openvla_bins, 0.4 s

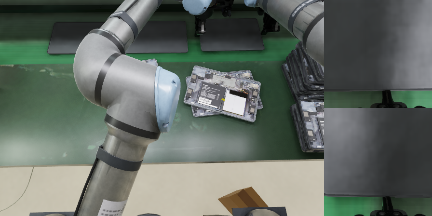R 425 -315 938, 0 41 91, -3 -91 41, 0. L 147 -306 934, -2 41 91, 4 91 -41, 0. Camera 747, 1 -41 -91

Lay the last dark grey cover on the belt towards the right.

128 129 130 128 128 128 0 128 129 130 128 128 128 1
